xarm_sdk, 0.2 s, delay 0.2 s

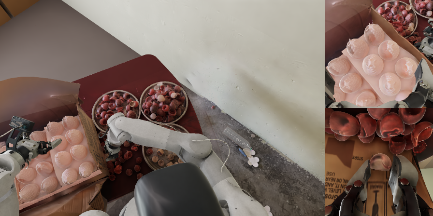R 324 261 77, -22 39 -90, -86 -50 0, 30. L 360 439 342, 75 -30 -58, -39 -92 -2, 126. Camera 43 17 1169, 42 -3 -91, -9 -100 -1
right.set_servo_cartesian([323.7, 260.9, 76.6, -179.8, 26.4, -59.6])
right.set_gripper_position(199)
left.set_servo_cartesian([359.5, 438.7, 341.6, -178.3, -54.2, -24.0])
left.set_gripper_position(850)

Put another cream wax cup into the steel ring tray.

right.set_servo_cartesian([326.1, 258.7, 76.3, -179.7, 25.8, -59.8])
right.set_gripper_position(0)
